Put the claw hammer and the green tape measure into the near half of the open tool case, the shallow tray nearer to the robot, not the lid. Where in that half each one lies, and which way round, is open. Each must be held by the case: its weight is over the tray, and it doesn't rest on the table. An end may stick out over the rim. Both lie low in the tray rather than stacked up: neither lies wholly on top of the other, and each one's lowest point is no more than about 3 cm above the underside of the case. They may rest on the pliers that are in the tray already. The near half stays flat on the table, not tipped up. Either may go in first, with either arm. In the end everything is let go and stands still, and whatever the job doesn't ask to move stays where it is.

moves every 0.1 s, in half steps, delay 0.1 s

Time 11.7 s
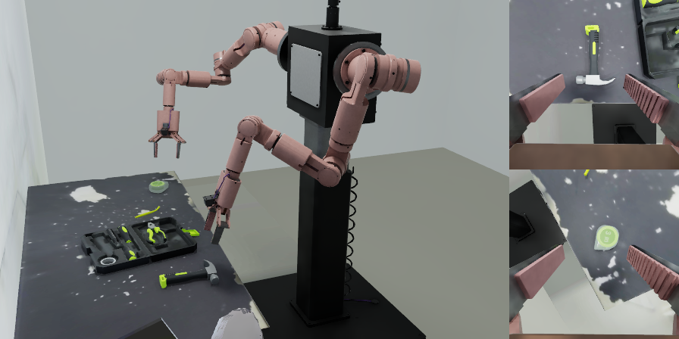C520 R414680778496594466401501515082e468609846 L469680608467594489469500595081e554631615 E500539

B520503500
B520503500
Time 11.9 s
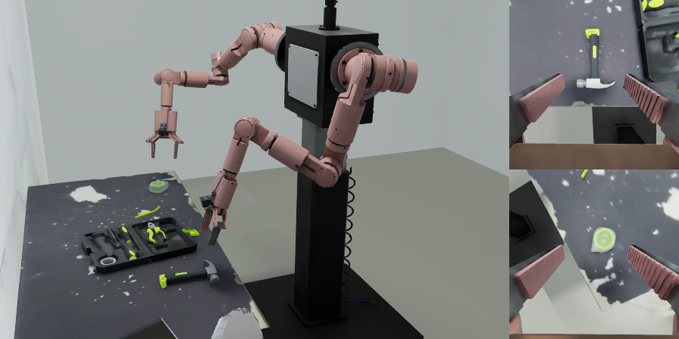C520 R412680777496594466401501515082e466609845 L467680607467594489469500595081e551631614 E500539

B519503500
B519503500
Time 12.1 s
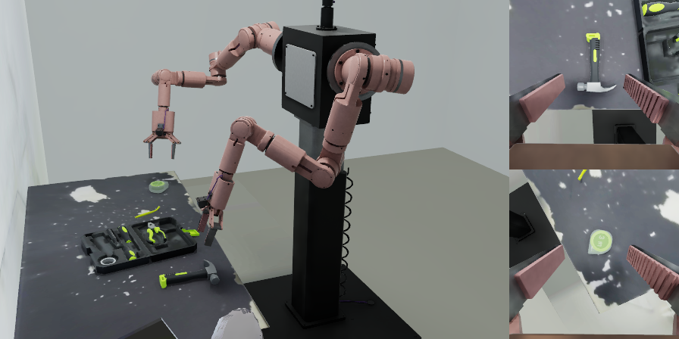C520 R410680776496594466401501515082e464609844 L465680605467594489469500595081e549631613 E500539

B519503500
B519503500
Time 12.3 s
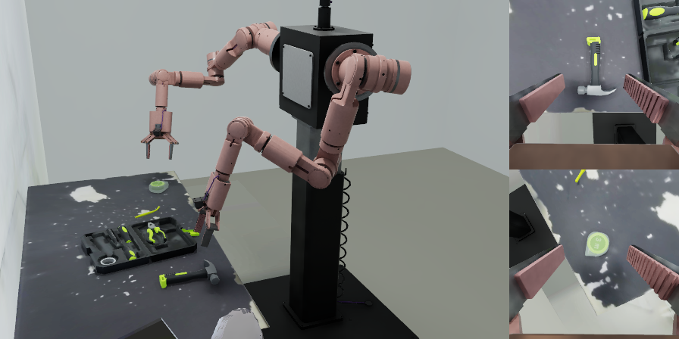C520 R408680775496594466401501515082e461609842 L463680604467594489469500595081e547631612 E500539

B519502500
B519502500
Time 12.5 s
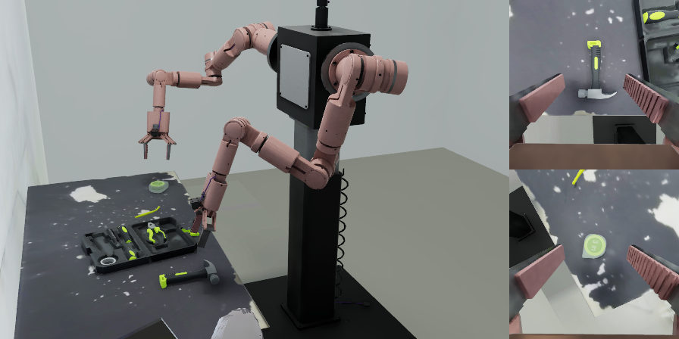C520 R405680773496594466401501515082e459609841 L460680603467594489469500595081e545631611 E500539

B514502500
B510502500
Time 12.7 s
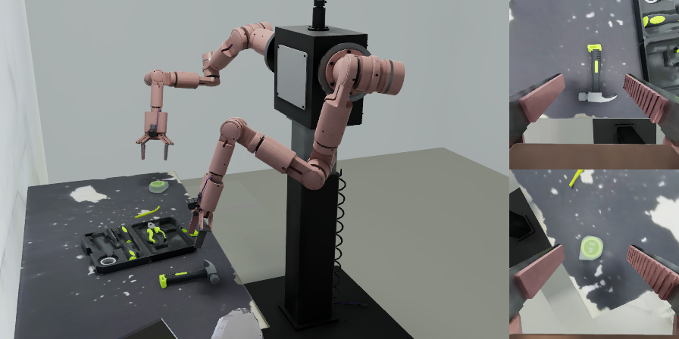C520 R403680772496594466401501515082e457609840 L458680602467594489469500595081e542631610 E500539

B505502500
hold
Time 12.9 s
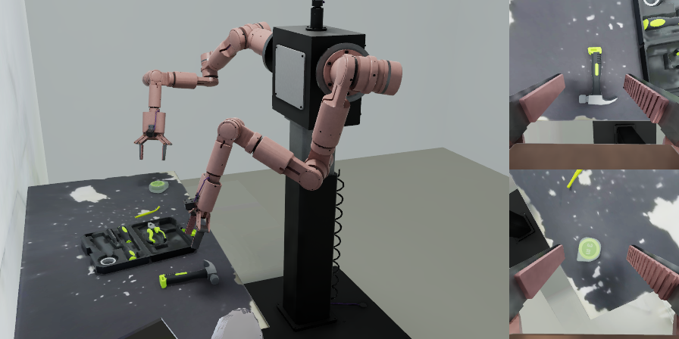C520 R402680772496594466401501515082e456609840 L457680602467594489469500595081e541631609 E500539

hold
hold
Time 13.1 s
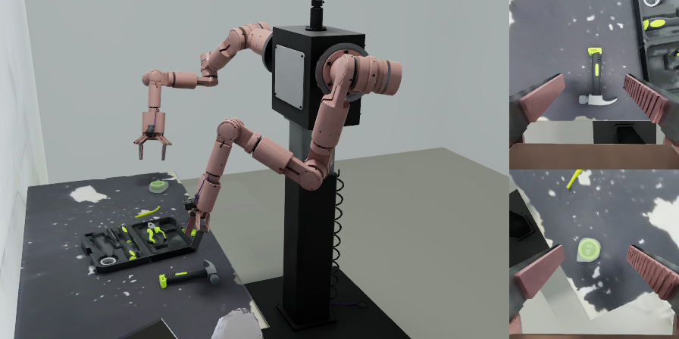C520 R402680772496594466401501515082e455609840 L457680602467594489469500595081e541631609 E500539

R506522500499506502500 L504514501500500500481
R511544498499512502500 L507528505500500500481
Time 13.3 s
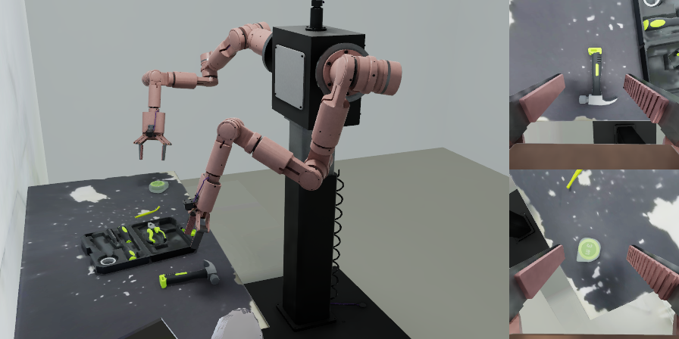C520 R401680772495594465401500516082e456610840 L456680602467594489469500595079e541631609 E500539

R520562497501516498500 L514548508500500500486
R519570496500520500500 L515560510e536516479
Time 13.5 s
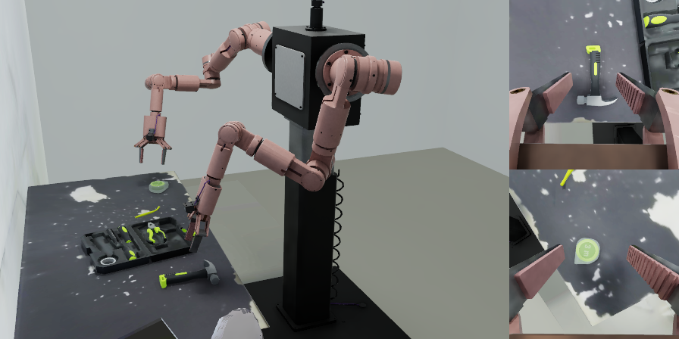C520 R402685771492594466402500521082e459612839 L457683603466594490470499595063e543632609 E500539

R516554497500514500500 L518558509e531514475
R513536499501508498500 L515550506
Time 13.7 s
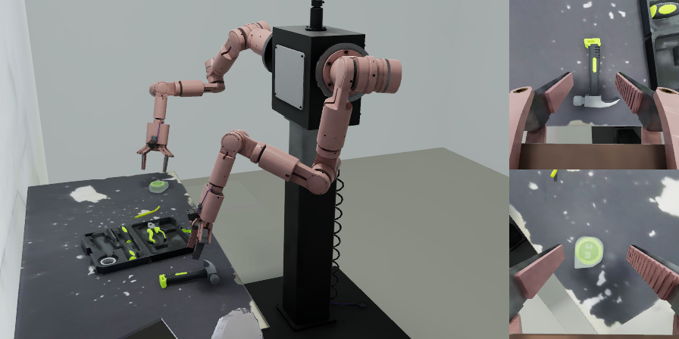C520 R404692771490594466404500528082e463616838 L458689604466594490469499595062e547634607 E500539

R506518500 L511534504498502499500
R503504499 L508522501
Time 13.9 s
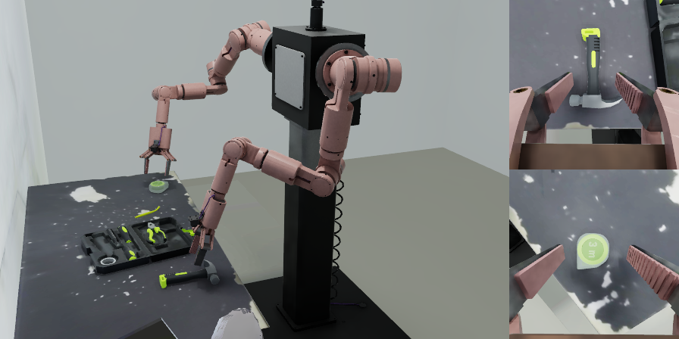C520 R405695771490594467404500530082e465617838 L460694605466594490470500595062e549635606 E500539

L504510501
L502504501
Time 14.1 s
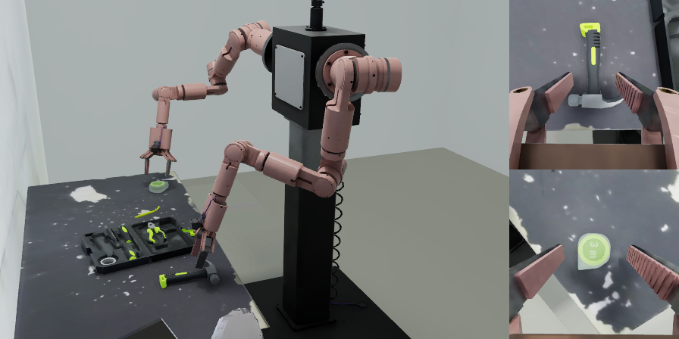C520 R405696771490594467405500530082e465617838 L460696605466594490471500596062e550635606 E500539

hold
hold
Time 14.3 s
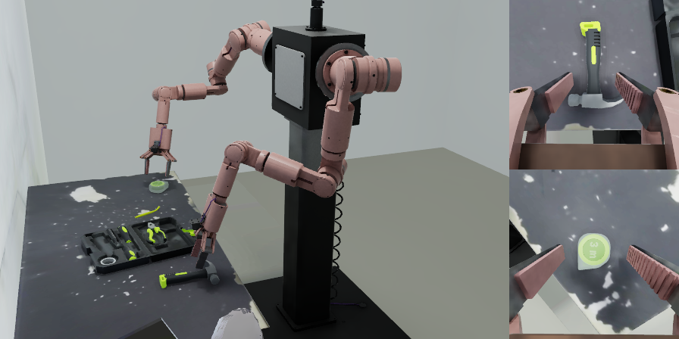C520 R405696771490594467405500530082e465617838 L460696605466594489471500596062e550635606 E500539

R502514501 L503516499
R506526502 L503530497503500499500
R506530502 L505534498
